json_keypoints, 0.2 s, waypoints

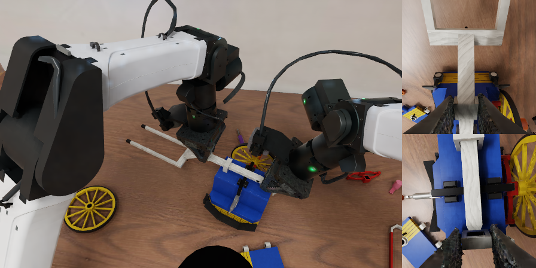R 297 -121 119, 18 41 -89, 92 -39 0, 26. L 354 15 124, -2 -10 -99, 92 -39 2, 20. Camera -25 2 567, 70 4 -71, 9 -100 3
{"right": {"points": [275.8, -170.2, 226.5, 276.1, -111.8, 119.2, 318.2, -129.8, 119.3]}, "left": {"points": [355.8, 27.3, 242.9, 372.0, 7.2, 124.0, 335.1, 22.8, 123.1]}}

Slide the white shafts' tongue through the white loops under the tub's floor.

{"right": {"points": [275.9, -170.2, 226.6, 278.6, -112.9, 119.3, 315.7, -128.7, 119.3]}, "left": {"points": [357.0, 25.2, 237.0, 370.6, 7.0, 117.7, 336.4, 21.2, 117.4]}}
